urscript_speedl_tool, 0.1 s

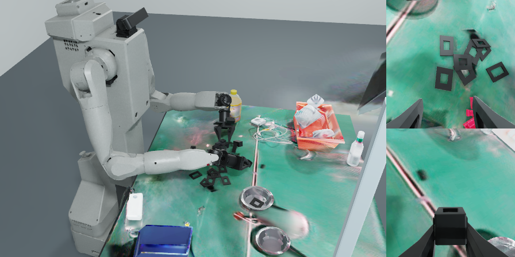R 259 1199 1440, 77 51 38, 59 -34 -73, 30. L 164 1175 1612, -2 72 -70, -97 -19 -17, 52. Camera 1324, 0 56 83, 100 0 0

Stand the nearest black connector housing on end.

speedl(in_tool([-0.049, 0.131, -0.022, 0.05, -0.36, 0.12]), a=5) # right
rq_move(201) # right
speedl(in_tool([-0.080, 0.087, 0.016, 0.02, -0.34, 0.16]), a=5) # left
rq_move(100) # left
